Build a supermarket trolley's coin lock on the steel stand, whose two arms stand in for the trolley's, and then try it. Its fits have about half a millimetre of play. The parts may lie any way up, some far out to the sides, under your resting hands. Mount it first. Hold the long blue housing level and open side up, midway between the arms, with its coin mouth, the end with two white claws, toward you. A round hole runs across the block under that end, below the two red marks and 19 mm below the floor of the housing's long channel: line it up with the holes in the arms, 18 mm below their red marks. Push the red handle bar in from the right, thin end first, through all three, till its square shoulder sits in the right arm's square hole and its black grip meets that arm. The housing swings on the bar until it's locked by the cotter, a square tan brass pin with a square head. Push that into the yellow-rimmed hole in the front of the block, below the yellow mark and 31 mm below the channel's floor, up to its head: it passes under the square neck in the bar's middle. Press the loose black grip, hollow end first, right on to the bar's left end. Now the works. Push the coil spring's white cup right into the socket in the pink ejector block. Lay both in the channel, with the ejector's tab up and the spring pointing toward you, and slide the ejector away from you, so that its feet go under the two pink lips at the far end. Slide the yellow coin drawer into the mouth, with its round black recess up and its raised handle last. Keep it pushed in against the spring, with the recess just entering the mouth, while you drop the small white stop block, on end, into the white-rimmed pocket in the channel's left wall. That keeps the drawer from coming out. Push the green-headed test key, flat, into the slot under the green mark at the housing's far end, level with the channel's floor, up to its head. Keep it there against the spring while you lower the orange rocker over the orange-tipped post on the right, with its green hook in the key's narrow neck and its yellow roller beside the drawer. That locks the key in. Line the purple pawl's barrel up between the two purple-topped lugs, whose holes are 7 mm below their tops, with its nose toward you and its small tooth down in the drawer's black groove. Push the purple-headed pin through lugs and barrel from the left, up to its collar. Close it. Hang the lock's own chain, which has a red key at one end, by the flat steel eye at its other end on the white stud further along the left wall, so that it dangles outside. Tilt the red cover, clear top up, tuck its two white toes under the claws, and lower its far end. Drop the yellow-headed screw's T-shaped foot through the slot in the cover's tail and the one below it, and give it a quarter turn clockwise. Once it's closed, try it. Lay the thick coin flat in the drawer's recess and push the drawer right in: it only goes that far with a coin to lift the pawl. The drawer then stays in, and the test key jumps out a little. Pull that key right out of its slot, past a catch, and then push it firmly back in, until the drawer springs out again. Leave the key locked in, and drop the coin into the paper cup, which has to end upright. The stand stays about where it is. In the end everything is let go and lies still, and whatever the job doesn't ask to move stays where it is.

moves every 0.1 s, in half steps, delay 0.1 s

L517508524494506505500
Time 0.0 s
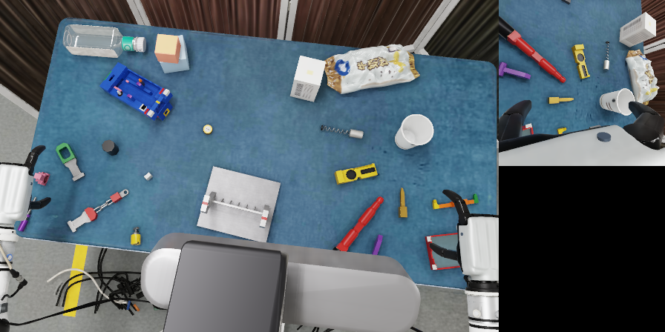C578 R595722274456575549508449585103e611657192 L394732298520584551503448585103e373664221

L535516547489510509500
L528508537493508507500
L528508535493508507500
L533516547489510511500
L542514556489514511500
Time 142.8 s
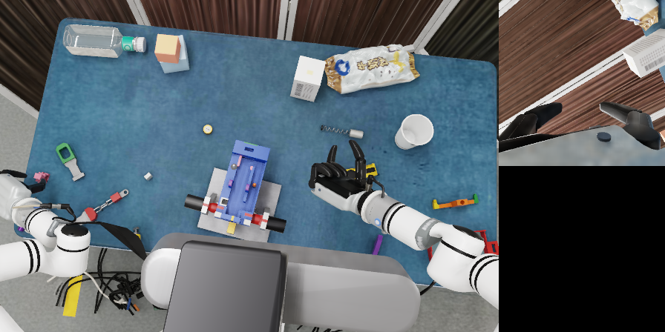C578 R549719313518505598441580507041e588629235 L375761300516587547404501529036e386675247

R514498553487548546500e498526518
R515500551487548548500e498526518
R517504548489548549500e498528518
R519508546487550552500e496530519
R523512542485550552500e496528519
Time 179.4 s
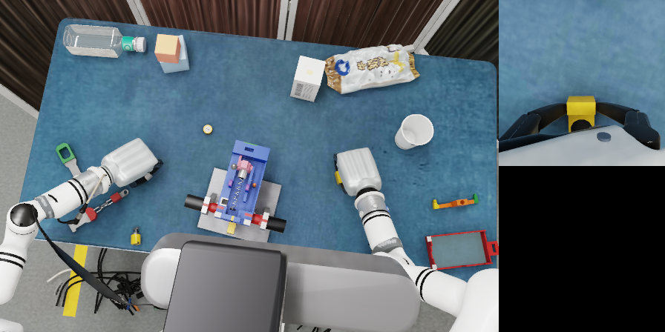C578 R557770305483599496477500597029e595675234 L441771304511599488572500569015e389699222

R500502498500500500475 L498500500500498500489
R500502498500500500475 L498502498500500500489
R500482498 L498482500
R500462498 L498462500
R500438504 L494442501
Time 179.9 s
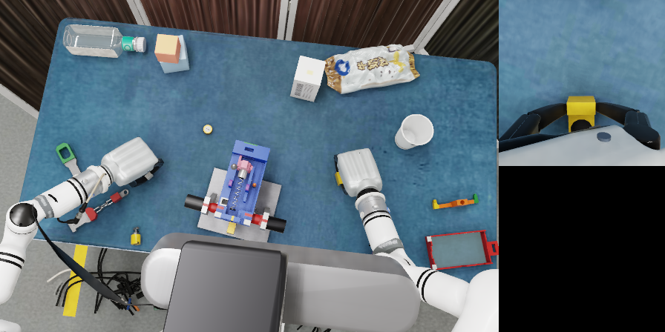C578 R557767304483599496477501597029e596672234 L441767304513598488572500569015e388697222

R496428504 L492434501
R496454504 L492460503
R496484502 L492490501
L496502498
hold
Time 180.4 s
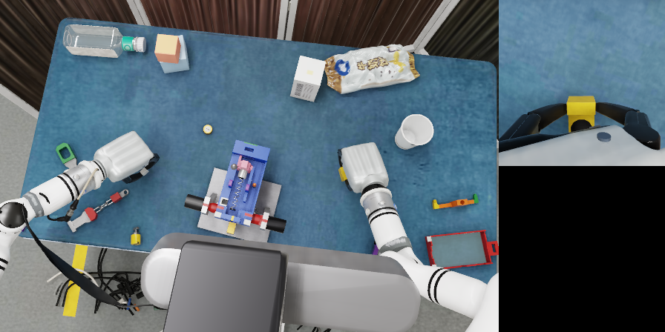C578 R557758304483598496478500597029e598662235 L441759304512599488572500569015e383692222

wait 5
R481470496500494502490
R461440494500490504490
R443414494501486506490
R437404491499482506490
R434400489498480504490
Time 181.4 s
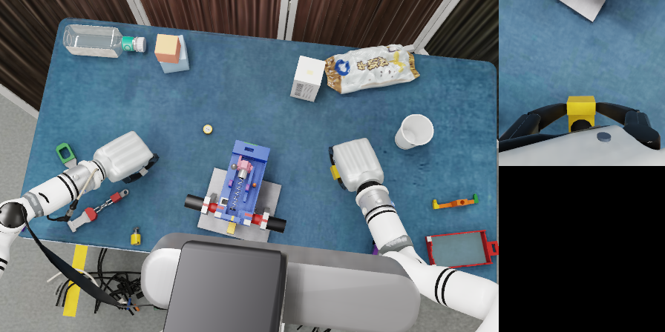C578 R547742303481598494468500595029e597651235 L440759304511599488572500569015e383692222

R432402485498480504490
R427408478499478506490
R423414474497476506490
R427446472496476504490
R430476469498478504490
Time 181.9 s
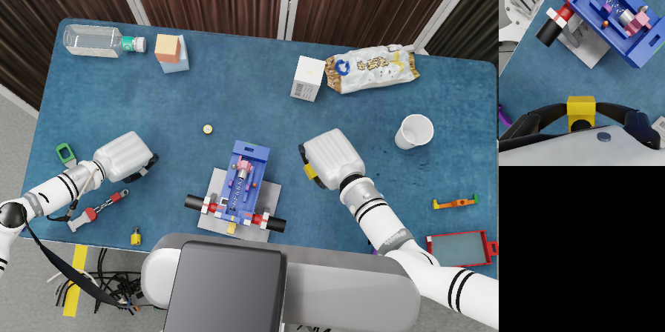C578 R531722298478597489452500588029e593633233 L440759304511599488572500569015e383692222

R434492465496478504490
R453492477498484504490
R455496475498484504490
R448500465498480504490
R437502456496476504490
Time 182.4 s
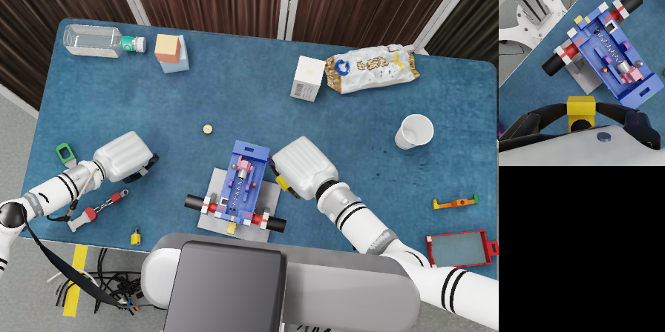C578 R516720290478596483437499577029e591632234 L440759304511599488572500569015e383692222

R457500470498484502490
R458500468498484502490
R451500459498480502490
R442500448496474502490
R460500464498482502490
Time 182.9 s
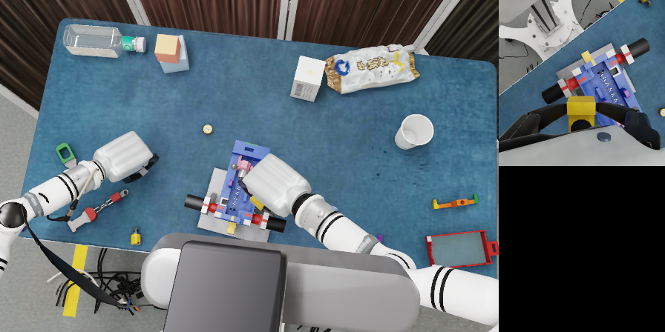C578 R504720280480595477424499565029e590634238 L440759304511599488572500569015e383692222

R466504461498482502490
R460508450498480500490
R453512441496476500490
R467508459498482502490
R474516461498484502490
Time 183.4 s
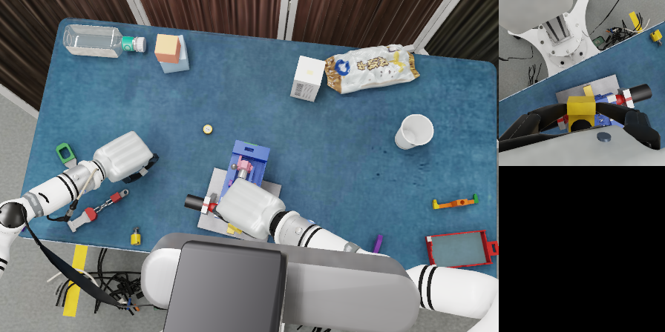C578 R495721270483595473415499552029e588637241 L440759304511599488572500569015e383692222

R473528453498482500490
R470536443498478500490
R478524460498484500490
R484520465496488500490
R486520467500488500490
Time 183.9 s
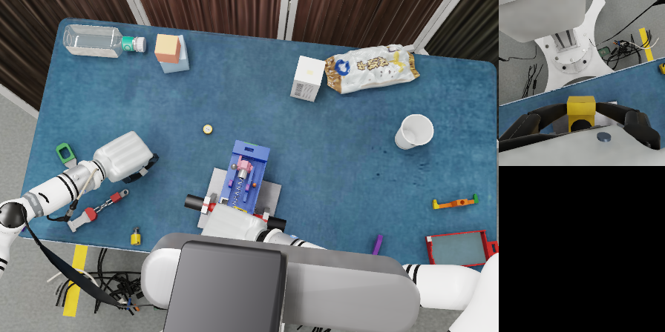C578 R488727259487595470407499537029e586645245 L440759304511599488572500569015e383692222

R486522463498486500490
R489516473498490500490
R492514481498494500490
R495510487500496500490
R497510494500496500490
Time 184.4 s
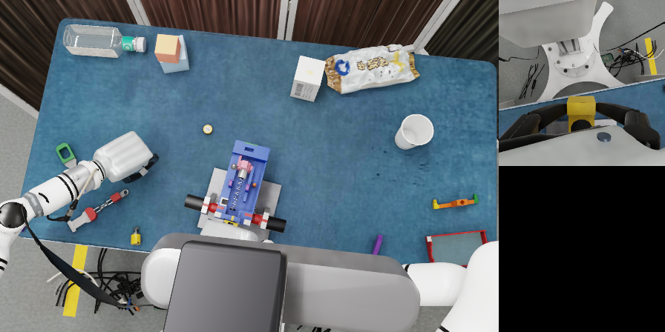C578 R486731252490594469404500529029e585649247 L440759304511599488572500569015e383692222

R498512498
R498516498498498500490
R498516498
R500516498500496500490
R500512498
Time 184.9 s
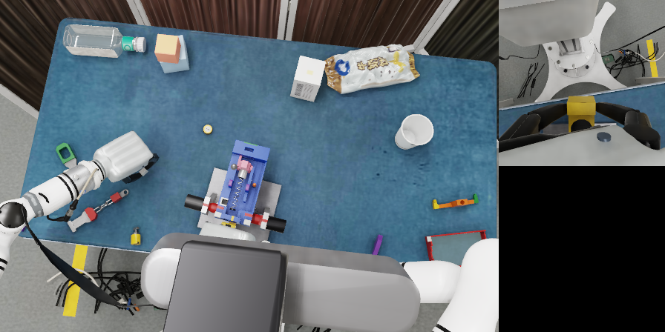C578 R485735251491594468403500526029e585652247 L440759304511599488572500569015e383692222

R500506500
hold
hold
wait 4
R500500504
R503502510
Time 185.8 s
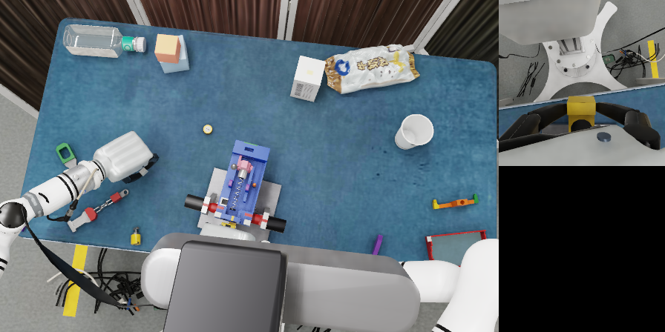C578 R485735252491594468403500526029e585654247 L440759304511599488572500569015e383692222

R503502510
R501502506500502498490
R500502504502500498490
R501502506504500500490
R502506504
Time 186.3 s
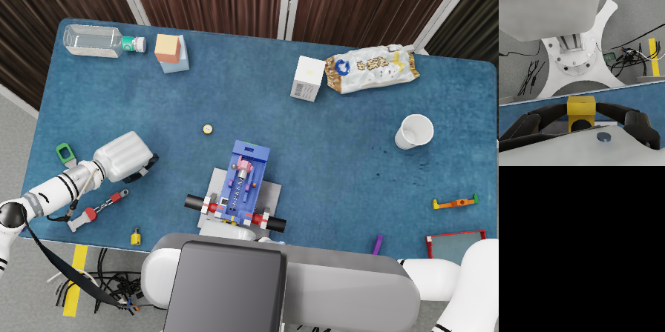C578 R486736253492595469403500526029e585654247 L440759304511599488572500569015e383692222

R502508504
R502508502502500500490
R500510500
R500510502508502497490
R503510506515502494490
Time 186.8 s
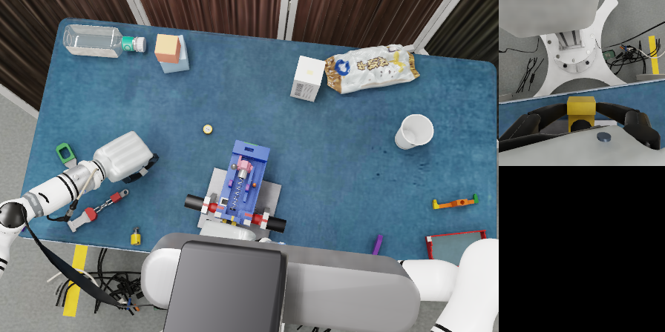C578 R486738254492596473403500526029e585656247 L440759304511599488572500569015e383692222

R502506504510500497490
hold
hold
hold
hold
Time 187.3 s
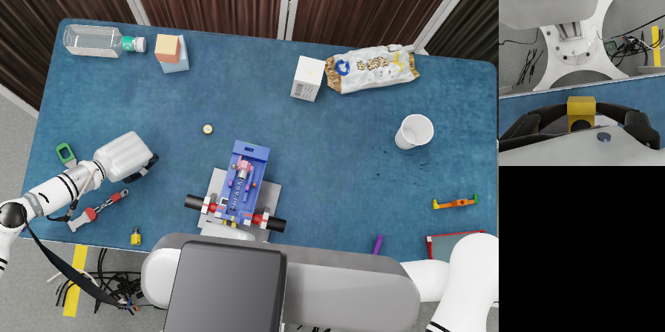C578 R486739254494597477403500526029e583655249 L440759304511599488572500569015e383692222

R503502510502502500507
R504502516
R506504517504500498500
R503502512
R503502512
R506500515
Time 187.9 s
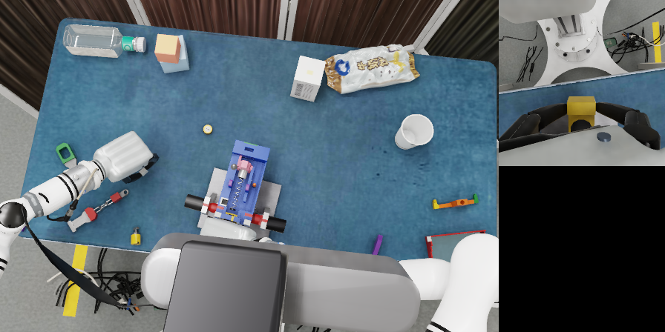C578 R487739257495598479403500526029e584655248 L440759304511599488572500569015e383692222

R506500517
R503500514
R503500506
hold
hold
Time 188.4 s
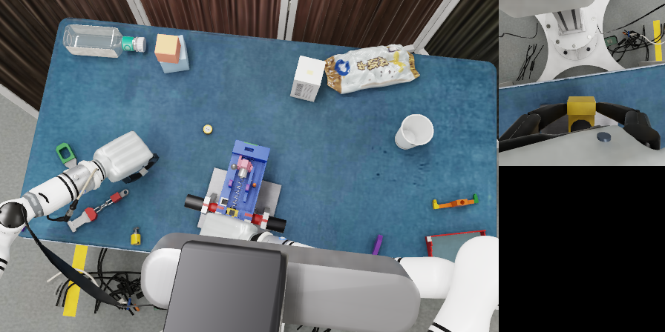C578 R487739259495598479403500526029e584655248 L440759304511599488572500569015e383692222

hold
R500500502500502500523
R500500502500502500523
R500500500500500500512
R500500498500498500505
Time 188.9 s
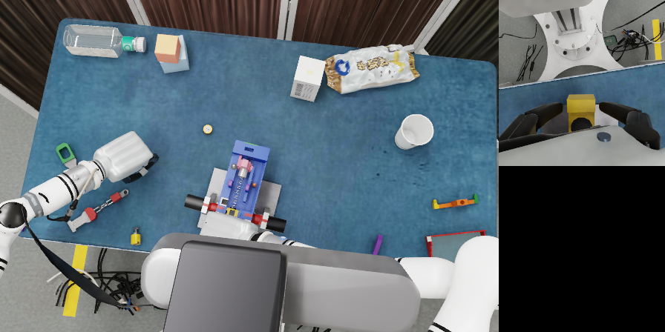C578 R487739259494598479404500527041e584655248 L440759304511599488572500569015e383692222

hold
hold
hold
R501472506502500500500 L517470492500510500490
R501442514 L533440486500520500490
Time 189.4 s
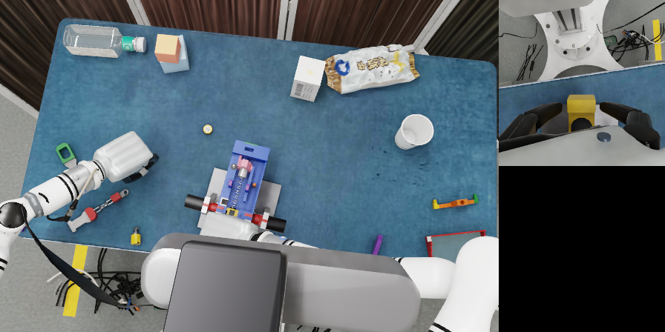C578 R488738260495598479404500527041e585655247 L441757304511599487573500568015e382690223

R499450526514500502460 L543432485500526500490
R497476532523500506460 L540440484500526500490
R500488534521502506484 L540444484500524500490
R496492519525504507500 L550454481498530500490
R492496503533504507500 L560466477500536500490
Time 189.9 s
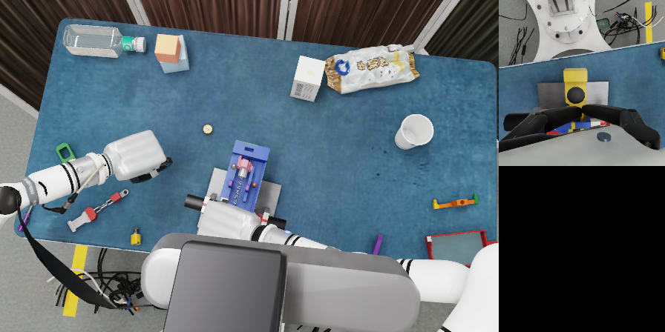C578 R488730268491600498404491527000e586654246 L452742300508598484587501549015e381682231

R493502489517502504500 L540482484500524500490
R492516467513502505500 L538494484498522500490
R490530449523502506500 L546500483498528500490
R490528447513502507500 L544498481498524498490
R492532459509504505500 L546498479496526498490
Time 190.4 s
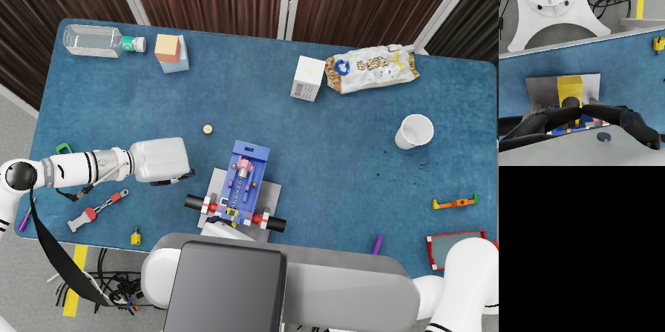C578 R485733260487598516405483525000e586666246 L463740296504598483596501529015e385680241

R494544460512504503500 L558496476496534500490
R496542466506502503500 L569482470498538498490
R500530486 L565474473498538498490
R502516498502500500500 L542482481498524498490
R500506498 L540478482498522498490
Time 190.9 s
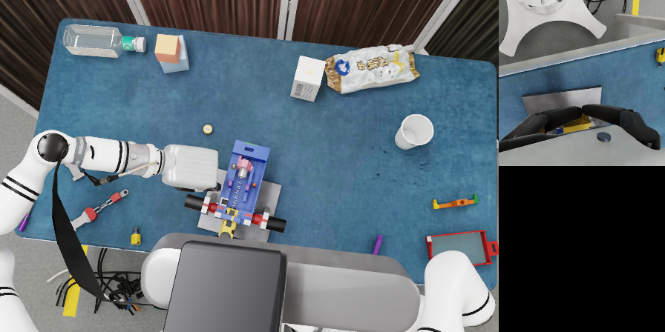C578 R485742254485596523406479525000e585682241 L477736290500598480600500500015e396679255

L542476481498526500490
L544474481498524500490
L537488484498520500490
L533496484498520500490
L531498485498518500490
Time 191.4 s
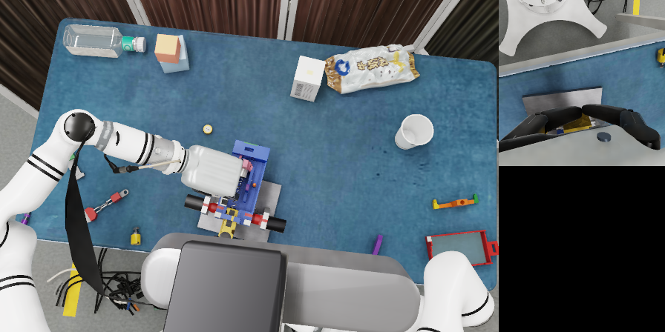C578 R484742254485596523406479525000e585682241 L487732286495598480598501480015e404676262

L519500490498510500490
L507508493
L502516496
L500518498
L500516500
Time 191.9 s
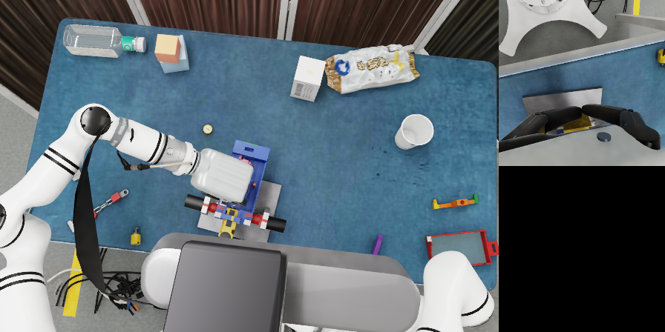C578 R484742254485596523405479525000e585682241 L489734285495598480597500476015e409677265

L500516498
L500516498
L500512498
L500506498
hold
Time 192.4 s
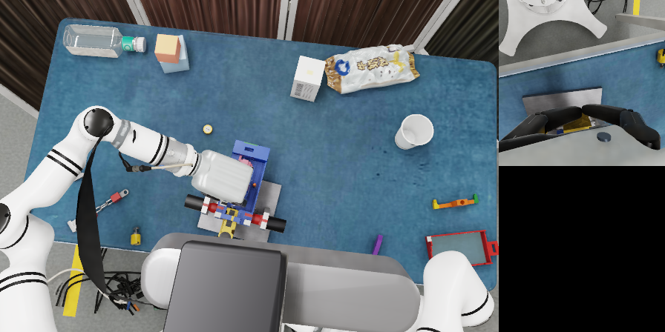C578 R484742254485596523405479525000e585682241 L489736285495598480597500476015e410678264

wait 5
R503500512
R507502525
R507500523
R506500519
R508502521
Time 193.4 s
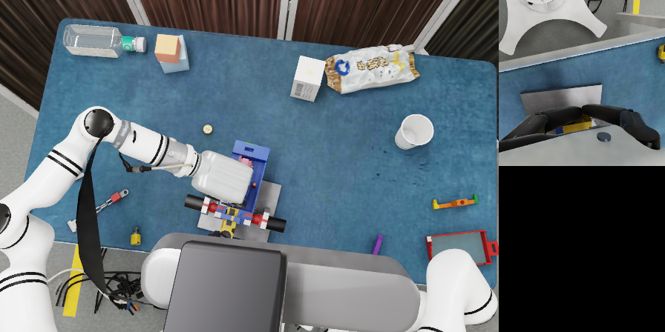C578 R485742257484596522405479525000e586680242 L489736285494598480597500476015e410678264

R509502525504502500500
R506500519
R506500517
R506500519
R506500519
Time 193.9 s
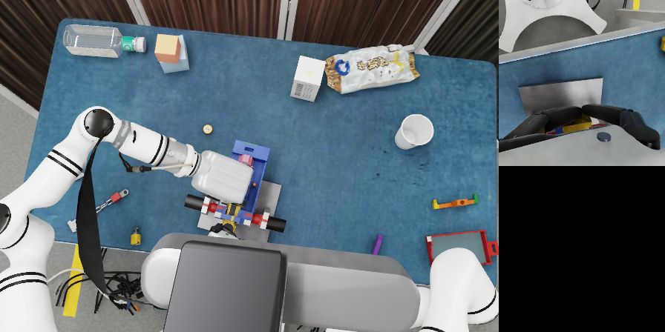C578 R486742260484596523406479525000e586678242 L489736285494598480597500476015e410678264

R506500517
R503500512
R503500508
R503500506
R502500504
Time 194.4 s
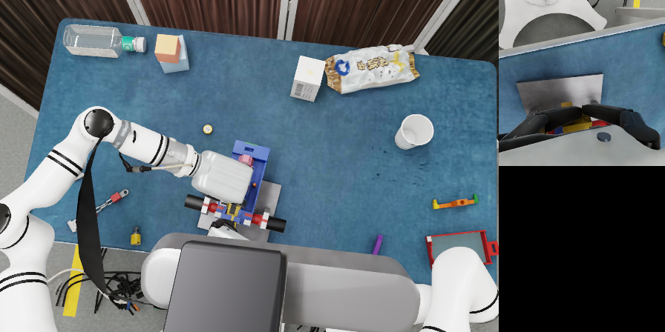C578 R486742262484596523406479525000e586677243 L489736285494598480597500476015e410678264

R502500504
R502500504
R502500504
R502500504
R502500504
R502500504
R502500504
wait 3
L500500500494500497508
L502500502487500495500
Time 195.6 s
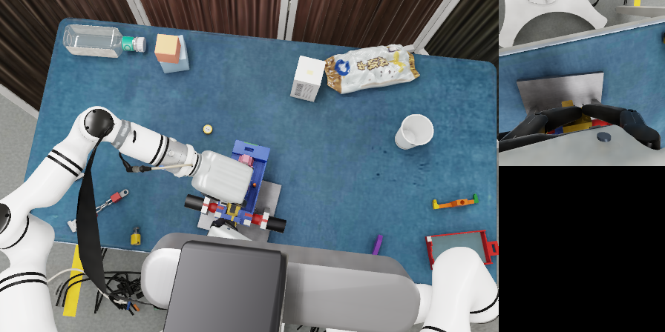C578 R487742263485596524406479525000e586677243 L489737285495597478597500476015e411678265

L504498500483500494500
L506498497481500494500
L504498496481500494500
L504496496481500494500
L504496498481500494500
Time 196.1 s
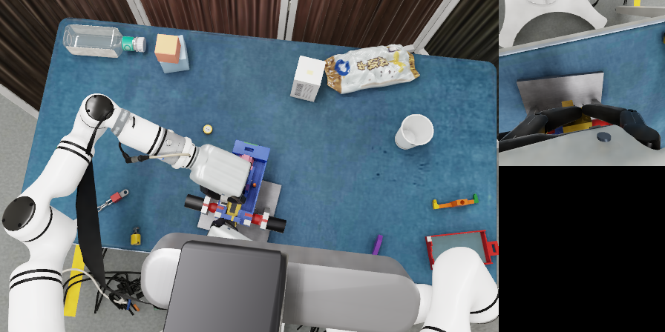C578 R487742263485596524406479525000e586677242 L489737286499594465597492477015e420679267

L506498497481500494500
L505496493487498495500
L505494491494500499500
L502496498
L502496500
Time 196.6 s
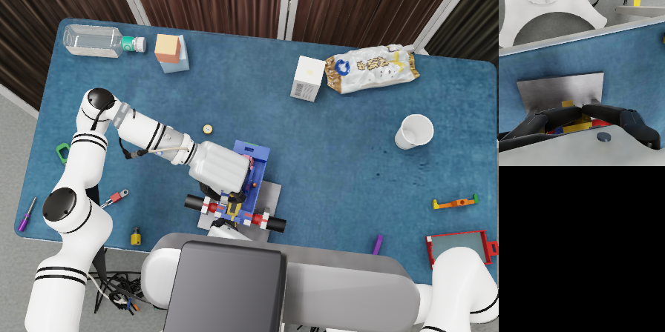C578 R487742263485596524406479525000e586677242 L489737285502590457597488479015e433678270

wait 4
L502500498508504501500
L504500496514510502500
L502506496512506503500
L496510500506502501500
L494510505
